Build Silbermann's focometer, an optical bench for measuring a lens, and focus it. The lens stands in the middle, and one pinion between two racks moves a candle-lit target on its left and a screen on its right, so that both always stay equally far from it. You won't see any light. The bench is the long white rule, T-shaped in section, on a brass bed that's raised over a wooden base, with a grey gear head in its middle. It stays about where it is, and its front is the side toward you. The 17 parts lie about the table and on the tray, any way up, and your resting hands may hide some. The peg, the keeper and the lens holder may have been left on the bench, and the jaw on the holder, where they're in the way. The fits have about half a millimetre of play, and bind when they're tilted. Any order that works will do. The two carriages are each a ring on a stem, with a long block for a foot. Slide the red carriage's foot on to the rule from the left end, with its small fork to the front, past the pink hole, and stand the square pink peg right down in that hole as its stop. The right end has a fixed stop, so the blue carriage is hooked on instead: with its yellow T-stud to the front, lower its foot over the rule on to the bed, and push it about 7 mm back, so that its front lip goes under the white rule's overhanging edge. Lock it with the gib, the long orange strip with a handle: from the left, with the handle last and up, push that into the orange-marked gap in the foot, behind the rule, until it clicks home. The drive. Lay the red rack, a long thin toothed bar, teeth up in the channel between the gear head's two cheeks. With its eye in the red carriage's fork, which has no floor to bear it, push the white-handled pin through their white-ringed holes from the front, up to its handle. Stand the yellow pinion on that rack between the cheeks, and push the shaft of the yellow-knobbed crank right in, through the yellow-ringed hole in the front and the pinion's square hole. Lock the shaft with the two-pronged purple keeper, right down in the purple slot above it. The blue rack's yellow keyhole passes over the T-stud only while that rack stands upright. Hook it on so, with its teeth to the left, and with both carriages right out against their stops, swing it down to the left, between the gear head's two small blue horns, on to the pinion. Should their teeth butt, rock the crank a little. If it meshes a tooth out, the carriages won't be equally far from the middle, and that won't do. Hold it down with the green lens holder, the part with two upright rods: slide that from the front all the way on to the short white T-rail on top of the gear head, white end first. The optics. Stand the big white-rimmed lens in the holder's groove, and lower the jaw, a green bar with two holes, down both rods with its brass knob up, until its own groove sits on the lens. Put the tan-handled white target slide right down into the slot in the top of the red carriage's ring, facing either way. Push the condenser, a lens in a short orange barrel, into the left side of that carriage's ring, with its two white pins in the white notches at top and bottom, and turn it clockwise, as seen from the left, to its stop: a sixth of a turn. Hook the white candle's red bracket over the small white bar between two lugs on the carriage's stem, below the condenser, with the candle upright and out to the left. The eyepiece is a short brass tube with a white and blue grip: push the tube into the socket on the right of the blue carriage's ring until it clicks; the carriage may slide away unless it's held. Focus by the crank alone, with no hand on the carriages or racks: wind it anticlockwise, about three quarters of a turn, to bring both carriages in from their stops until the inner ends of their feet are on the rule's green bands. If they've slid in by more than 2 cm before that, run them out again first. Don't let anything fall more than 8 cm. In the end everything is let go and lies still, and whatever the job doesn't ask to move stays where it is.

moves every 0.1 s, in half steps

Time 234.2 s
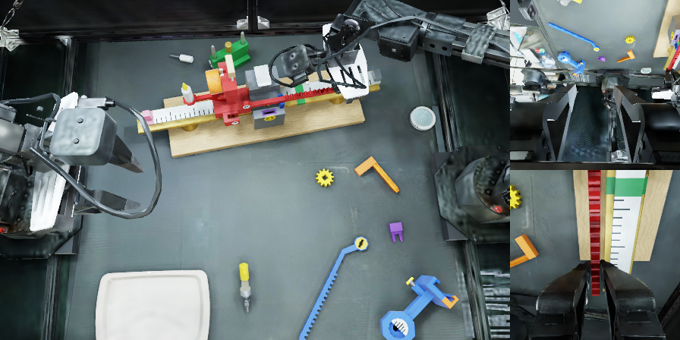C575 R538689345505600498480503598009 L459627280563578492502508600038

R504516504
R504514502
R504512502
R502502504
R500492504502502504493
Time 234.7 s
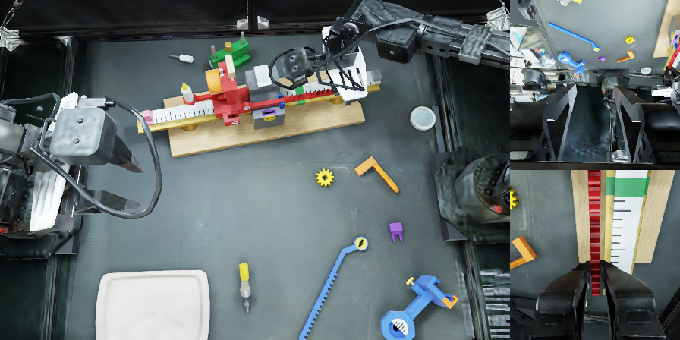C575 R538691345505600498480503598009 L459627280563578492502508600038

R500492504
R500492504
R500492504
R500492504
R500492502
R500492504
R502492504
R502492502
R502492502
R502492502
R502492502
R502492502
R500494504
R500496502
R500498502
R500498502
hold
R500496502
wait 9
R502506500500500496493
R502510496500498492493
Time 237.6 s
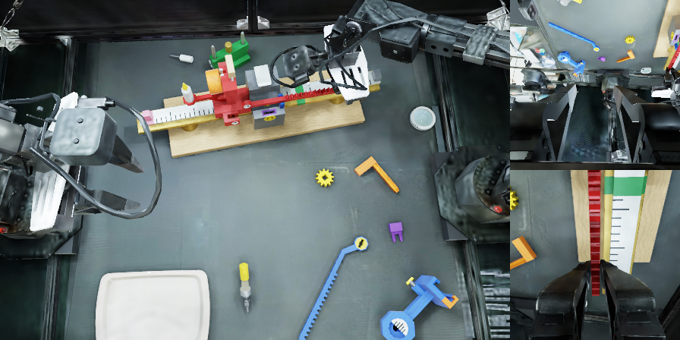C575 R539691345504600499481502598009 L459627280563578492502508600038

R500510494500498492493
R498516496500498494493
R494522496
R494522496
R496524496
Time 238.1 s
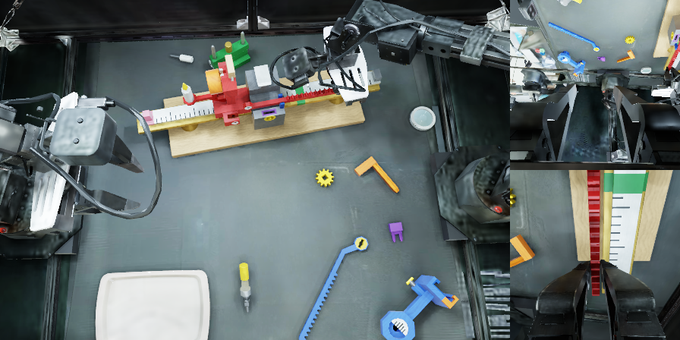C575 R539692345506600499481502598009 L459627280563578492502508600038

R496528498
R498528496
R498528496
R498528496
R500528496
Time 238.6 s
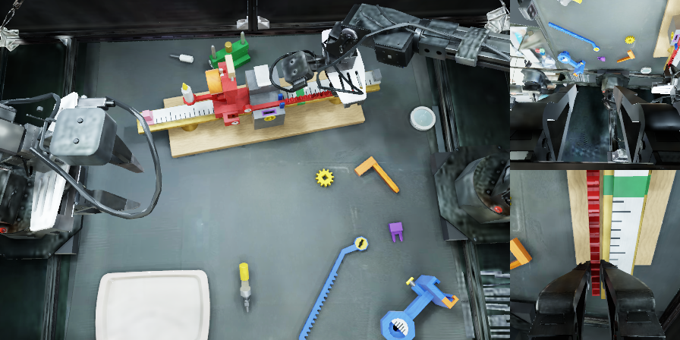C575 R539695346505600500480502598009 L459627280563578492502508600038

R498528496
R500530496
R500528496
R500528496
R500528496
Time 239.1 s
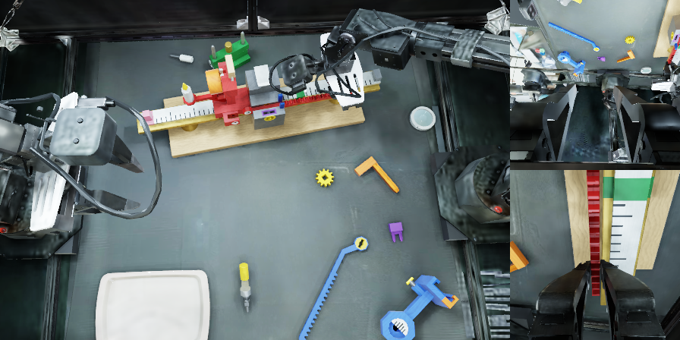C575 R538698346505600500480501598009 L459627280563578492502508600038

R500528496
R500528496
R500528496
R502526496
R502524496
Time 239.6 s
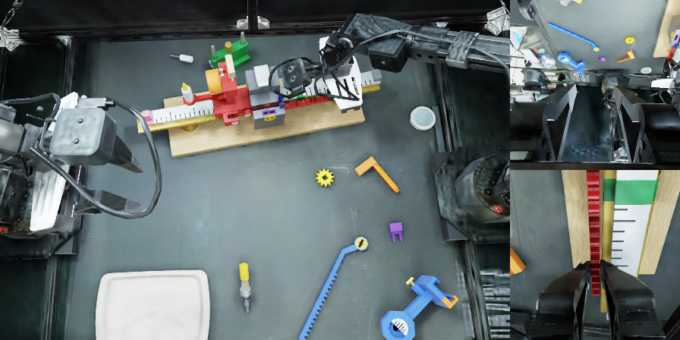C575 R538701346505600500480501598009 L459627280563578492502508600038

R500518496
R500516496
R500514496
R500512496
R500512496
R500512496
R500512496
R500512496
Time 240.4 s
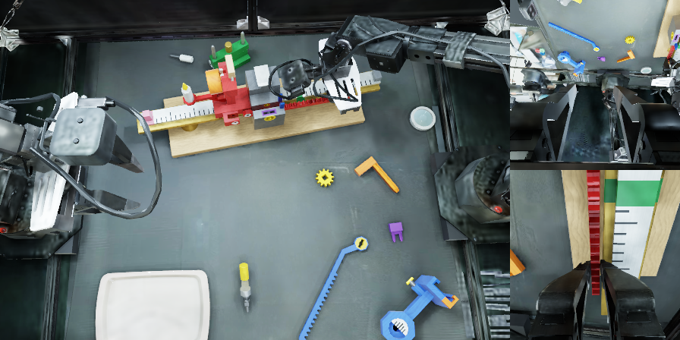C575 R539702346506600499480502598009 L459627280563578492502508600038

R498508498
R498504498
hold
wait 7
R500494500502500498493
R502490498502500496493
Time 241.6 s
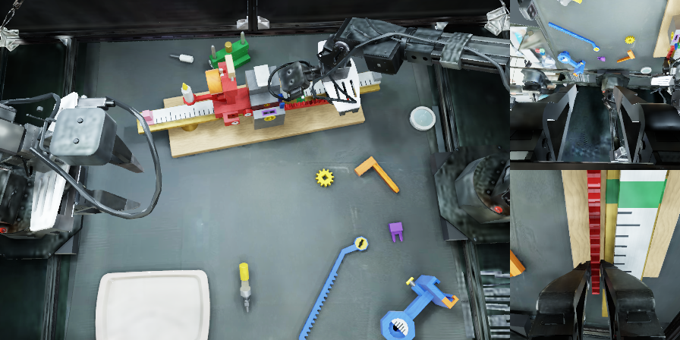C575 R539703345508600499480502598008 L459627280563578492502508600038

R504492500502500492493
R502492502503500490493
R500494502502500492493
R500498502500500494493
R500502502
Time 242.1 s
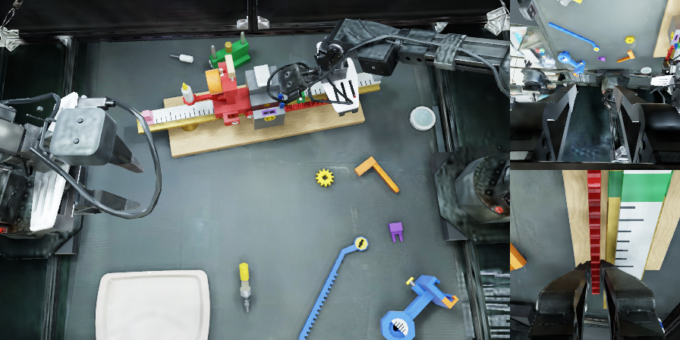C575 R540702345515599500481503598009 L459627280563578492502508600038

R500506502500500498493
R500508500
R500508500
R498502502
hold
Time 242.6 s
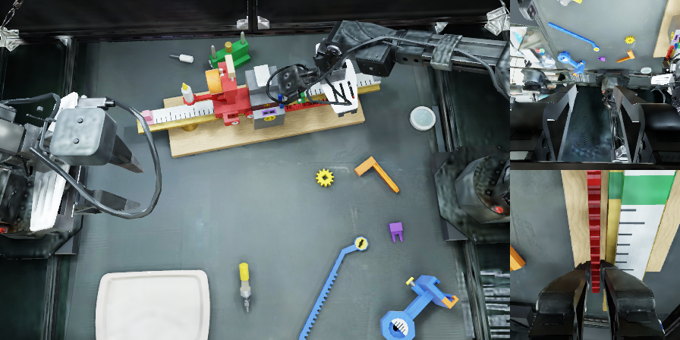C575 R540703345516599500481503598009 L459627280563578492502508600038

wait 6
R492498500
R486498497
R486498495
R486498497
R486496497
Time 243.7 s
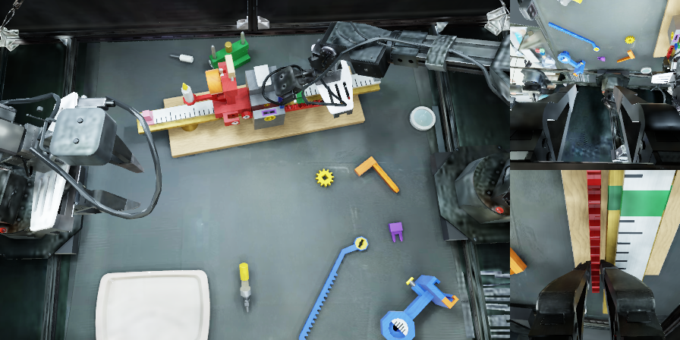C575 R538703345516599500480503598009 L459627280563578492502508600038

R486496497
R484496497
R484498497
R484498495502500500493
R484496495
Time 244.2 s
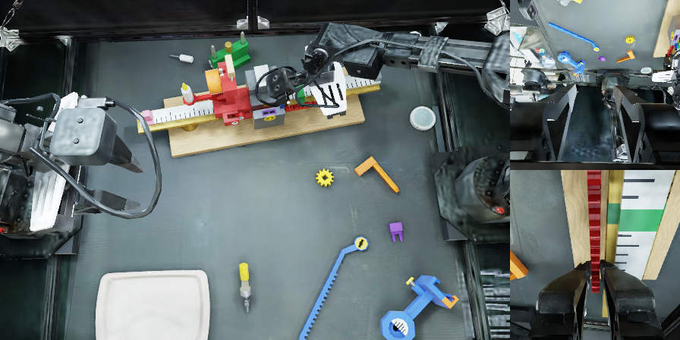C575 R535703344516599501480503598009 L459627280563578492502508600038

R484496495
R486496497
R484496497
R484496497
R484496495
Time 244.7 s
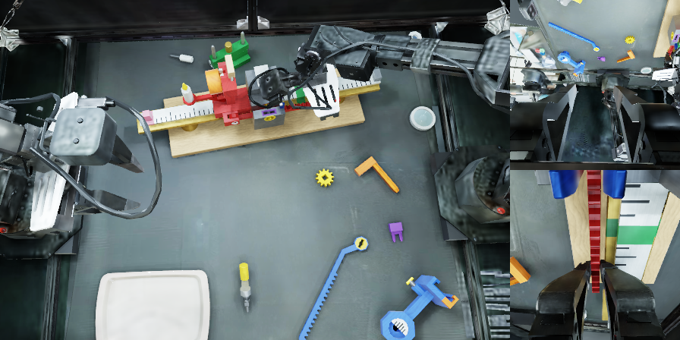C575 R531703344516599501480502598009 L459627280563578492502508600038

R484496495
R484496495
R482496497
R482496497
R480494497
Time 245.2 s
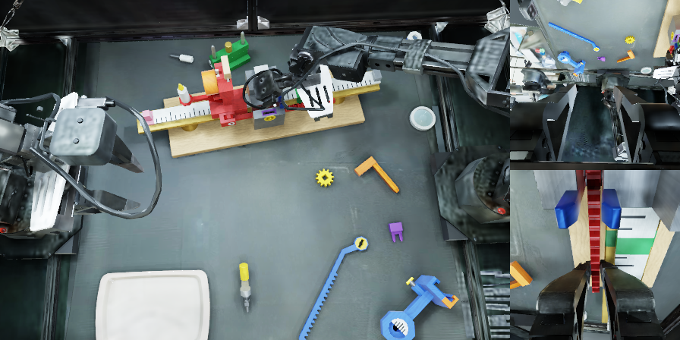C575 R529703343517599501480503598008 L459627280563578492502508600038

R482496497500500500493
R480496495
R480496495
R480496497
R480494497
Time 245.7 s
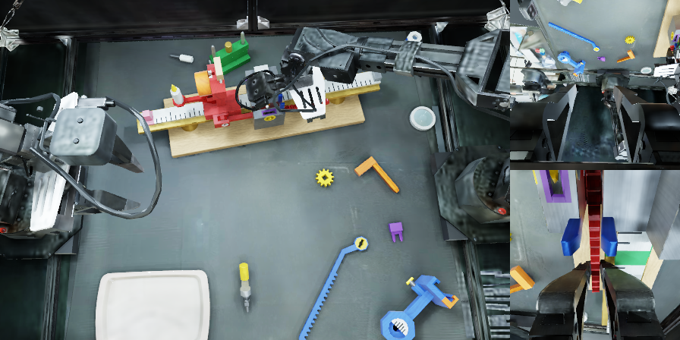C575 R526703343517598501480503598008 L459627280563578492502508600038

R480494497
R482494497
R482494497
R480494495
R482494497
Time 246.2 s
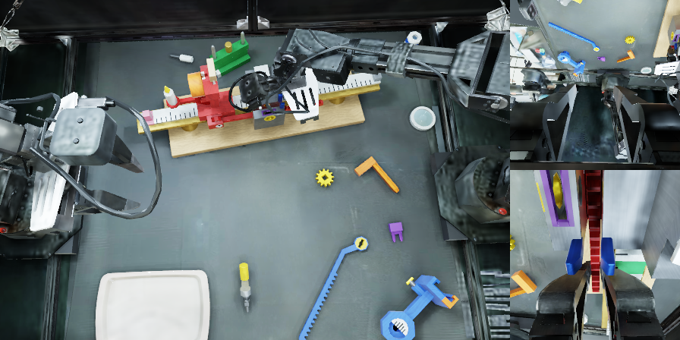C575 R522703342518598501480503598008 L459627280563578492502508600038

R486494497
R488494499
R490494499
R494494500
R496494498
